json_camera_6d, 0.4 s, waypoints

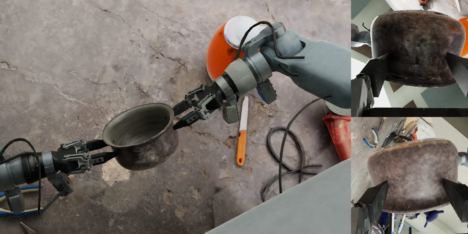R -7 10 981, -84 54 -3, 24 33 -91, 68. L -139 68 963, 95 -21 22, -28 -31 91, 68. Camera 1189, 0 -31 -95
{"right": {"position": [-0.007, 0.010, 0.981], "rotation": [0.487, 0.773, 0.406, 0.240, 0.329, -0.913], "gripper": 0.068}, "left": {"position": [-0.139, 0.068, 0.963], "rotation": [0.122, 0.926, 0.357, -0.283, -0.313, 0.907], "gripper": 0.068}}

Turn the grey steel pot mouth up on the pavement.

{"right": {"position": [-0.013, 0.016, 0.997], "rotation": [0.585, 0.593, 0.553, 0.299, 0.476, -0.827], "gripper": 0.066}, "left": {"position": [-0.134, 0.066, 0.980], "rotation": [-0.116, 0.877, 0.466, -0.309, -0.478, 0.823], "gripper": 0.066}}
